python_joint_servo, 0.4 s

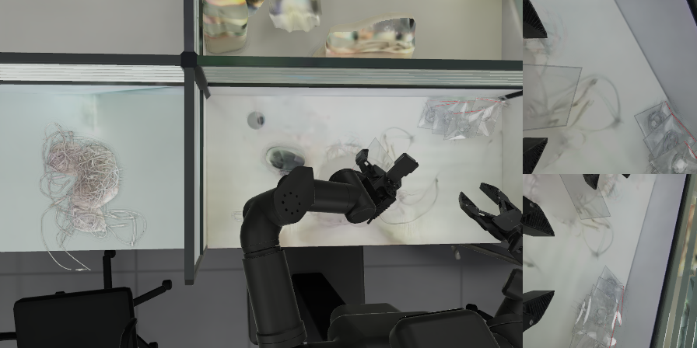R joints 35 -15 -39 -151 3 64 59, 308 -368 172, 65 27 -71, 38 -93 0, 64. L joints 96 169 60 -102 116 4 51, 400 -128 69, 47 -35 -81, -60 -80 0, 107. Camera 378 314 1162, -2 -6 -100, -1 -100 6
right.servo_j([0.614, -0.260, -0.683, -2.637, 0.060, 1.111, 1.033])
right.gripper.move(0.064)
left.servo_j([1.681, 2.944, 1.039, -1.789, 2.028, 0.072, 0.890])
left.gripper.move(0.107)

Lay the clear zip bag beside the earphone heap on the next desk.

right.servo_j([0.620, -0.259, -0.684, -2.637, 0.052, 1.108, 1.026])
left.servo_j([1.826, 3.005, 1.066, -1.619, 1.938, 0.107, 0.855])
left.gripper.move(0.108)
